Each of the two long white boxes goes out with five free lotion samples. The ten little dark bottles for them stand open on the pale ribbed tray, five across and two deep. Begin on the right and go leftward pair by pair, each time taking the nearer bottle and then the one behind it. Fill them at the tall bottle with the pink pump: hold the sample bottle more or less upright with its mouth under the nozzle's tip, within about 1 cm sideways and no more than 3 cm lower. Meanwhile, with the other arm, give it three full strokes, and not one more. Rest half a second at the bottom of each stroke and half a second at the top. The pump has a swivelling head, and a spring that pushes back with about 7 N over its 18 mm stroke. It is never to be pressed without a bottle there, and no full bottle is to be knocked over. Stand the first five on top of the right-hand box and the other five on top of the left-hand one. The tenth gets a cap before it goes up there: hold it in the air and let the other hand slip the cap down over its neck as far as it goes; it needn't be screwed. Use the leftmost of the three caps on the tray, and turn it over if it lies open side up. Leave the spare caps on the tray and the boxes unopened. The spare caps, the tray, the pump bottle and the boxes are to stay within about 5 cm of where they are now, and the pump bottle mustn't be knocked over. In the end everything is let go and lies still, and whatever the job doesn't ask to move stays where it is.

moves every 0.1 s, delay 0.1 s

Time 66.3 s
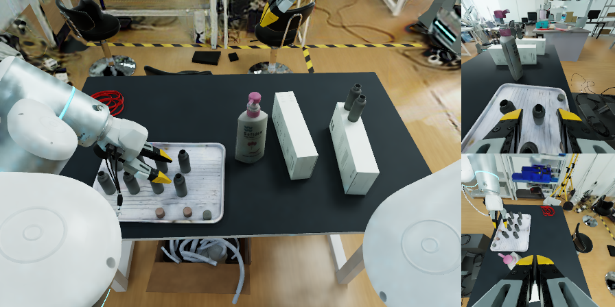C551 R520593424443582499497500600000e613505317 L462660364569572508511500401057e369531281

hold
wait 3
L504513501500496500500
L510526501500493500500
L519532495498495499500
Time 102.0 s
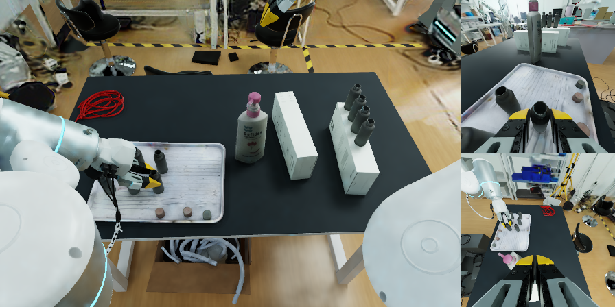C551 R520593424443582499497500600000e614505317 L451675368564572526537500407033e361550278

R497517480 L523477504
R496530464 L542464509
R495536456 L556458512
R496536455 L569459513499498501490
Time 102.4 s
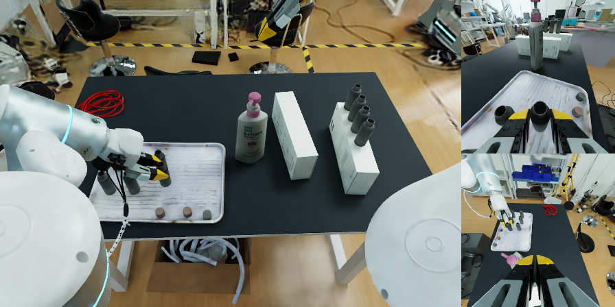C551 R518605411443582499497499600000e617506314 L464662373562573529543499410033e368540292

R496533460 L573464514496492503490
R497526472 L581471510494492504490
R498523479 L585475508493491504490
R499522488 L585476506494491504490
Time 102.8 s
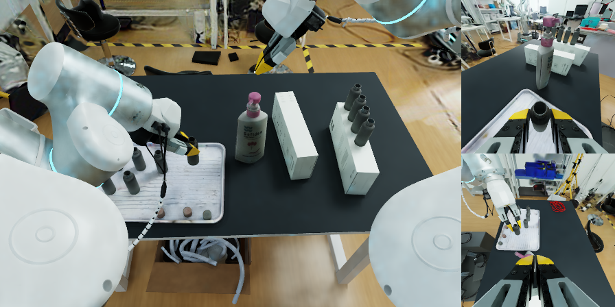C551 R517614401443582499497499600000e621508312 L484651381552578535561495421033e388525316

R499524491 L584476506494491504490
R499525494 L571479506496495503490
R500523496 L557479509499498502490
R500514498 L535485514
